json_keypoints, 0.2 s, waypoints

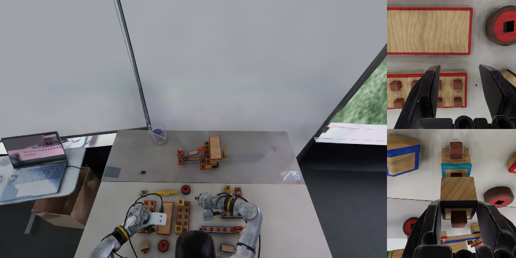R 345 -50 73, 50 8 -86, -13 99 1, 31. L 212 185 79, -2 -24 -97, -100 8 0, 37. Camera -67 -1 1086, 65 -1 -76, -3 -100 -2
{"right": {"points": [284.9, -59.1, 176.4, 348.4, -75.1, 72.7, 341.9, -24.9, 73.3]}, "left": {"points": [214.4, 214.1, 195.8, 183.3, 187.5, 79.4, 240.2, 183.1, 79.3]}}

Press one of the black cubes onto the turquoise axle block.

{"right": {"points": [286.2, -57.8, 180.2, 346.9, -59.5, 76.2, 344.4, -39.7, 76.3]}, "left": {"points": [214.3, 214.0, 195.8, 183.6, 187.3, 79.4, 240.0, 182.9, 79.3]}}
